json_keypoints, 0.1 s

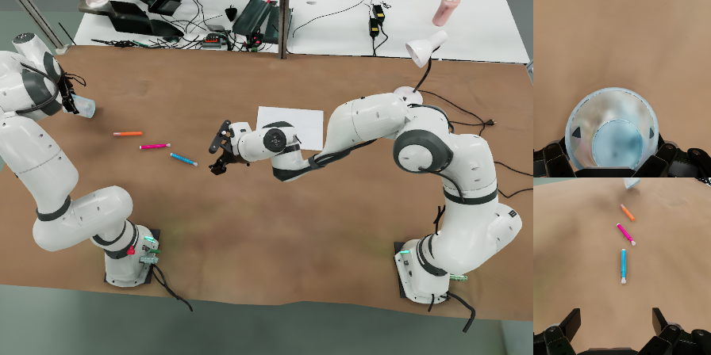R 300 230 170, 22 62 -75, 94 -33 0, 88. L 574 893 77, -3 6 -100, 92 38 0, 86. Camera -224 12 1169, 41 3 -91, 5 -100 -1
{"right": {"points": [273.4, 155.2, 260.1, 248.8, 247.5, 169.8, 350.5, 212.2, 170.2]}, "left": {"points": [576.8, 886.5, 197.0, 622.3, 913.6, 77.1, 524.7, 873.2, 77.4]}}

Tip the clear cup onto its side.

{"right": {"points": [273.4, 155.1, 260.1, 248.8, 247.5, 169.7, 350.6, 212.1, 170.2]}, "left": {"points": [563.9, 914.3, 193.2, 616.9, 906.7, 76.2, 530.8, 872.1, 76.3]}}
